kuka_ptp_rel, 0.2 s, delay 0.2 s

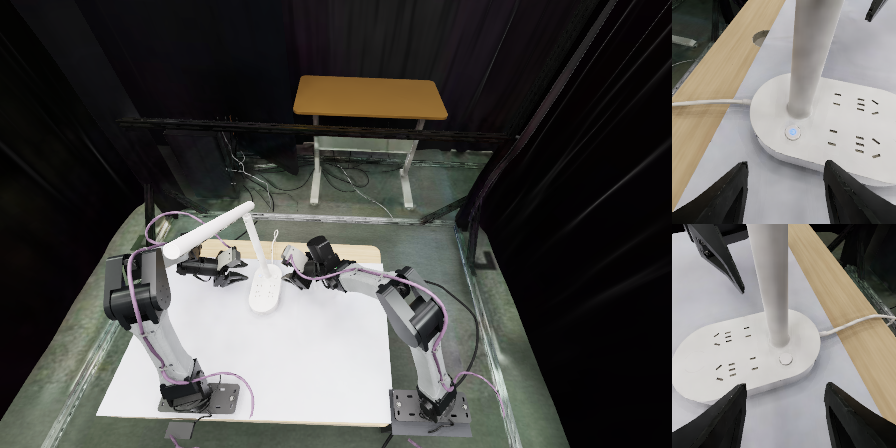R joints 42 120 75 6 -27 -18, 350 113 97, 22 80 -55, 96 -27 -2, 49. L joints 16 115 68 -45 55 90, 361 269 68, 21 -80 -57, -96 -27 3, 47. Camera -87 -34 904, 62 0 -78, 3 -100 3

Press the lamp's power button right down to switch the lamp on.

R: PTP_REL {A1 -0.38, A2 -1.27, A3 -0.83, A4 -0.83, A5 -0.13, A6 -0.27}
R: GRIP(89.6)
L: PTP_REL {A1 1.34, A2 0.37, A3 1.46, A4 -3.17, A5 0.17, A6 2.69}
L: GRIP(86.6)
